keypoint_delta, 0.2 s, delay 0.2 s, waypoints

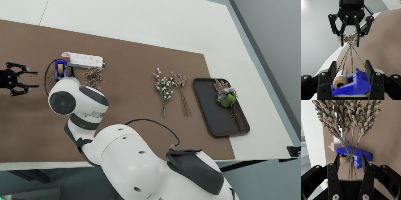R -163 720 499, -13 68 72, 14 73 -67, 51. L -305 725 473, 98 1 20, 14 71 -69, 56. Camera 851, 23 82 52, 96 -27 0

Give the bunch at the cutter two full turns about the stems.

R504499501498505496496498500 L502499502499486508503510487
